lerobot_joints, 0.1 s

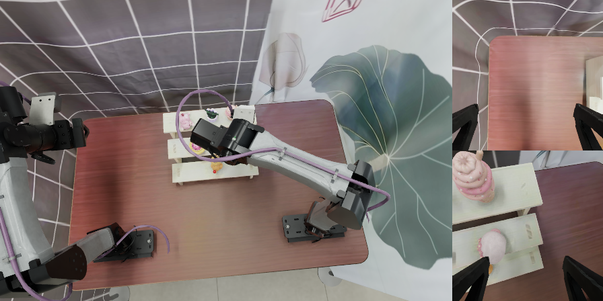R joints 57 94 88 -79 32 67, 244 -102 224, 48 -24 -85, -24 -96 13, 69. L joints 13 75 91 -80 6 11, 273 354 309, 46 -1 -89, 1 -100 1, 90. Camera -31 -33 941, 32 -2 -95, -10 -100 -1
{"right_j1.pos": 56.6, "right_j2.pos": 94.2, "right_j3.pos": 88.1, "right_j4.pos": -79.4, "right_j5.pos": 32.2, "right_j6.pos": 67.5, "right_grip.pos": 77, "left_j1.pos": 13.2, "left_j2.pos": 75.0, "left_j3.pos": 91.4, "left_j4.pos": -80.1, "left_j5.pos": 6.3, "left_j6.pos": 11.1, "left_grip.pos": 100}

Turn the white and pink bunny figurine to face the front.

{"right_j1.pos": 61.4, "right_j2.pos": 102.7, "right_j3.pos": 95.3, "right_j4.pos": -85.2, "right_j5.pos": 36.4, "right_j6.pos": 79.2, "right_grip.pos": 76, "left_j1.pos": 13.2, "left_j2.pos": 75.0, "left_j3.pos": 91.4, "left_j4.pos": -80.1, "left_j5.pos": 6.3, "left_j6.pos": 11.1, "left_grip.pos": 100}
